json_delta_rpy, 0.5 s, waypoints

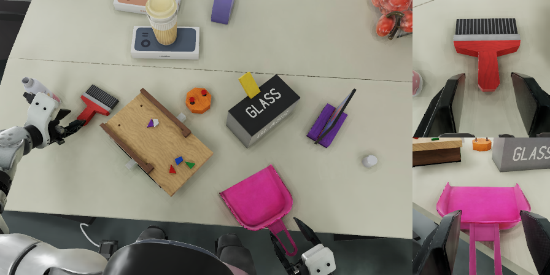R 143 -172 64, 76 61 -22, 63 -78 1, 52. L 323 335 45, 72 -32 -62, -41 -91 0, 41. Camera 70 -22 728, 34 6 -94, 16 -99 0

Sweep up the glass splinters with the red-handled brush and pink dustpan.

{"right": {"position": {"x": -6.9, "y": 0.9, "z": -4.1}, "rotation": {"roll": 0.3, "pitch": 1.2, "yaw": -0.1}, "grip": 0.65}, "left": {"rotation": {"roll": 0.1, "pitch": -0.1, "yaw": 0.0}, "grip": 0.52}}
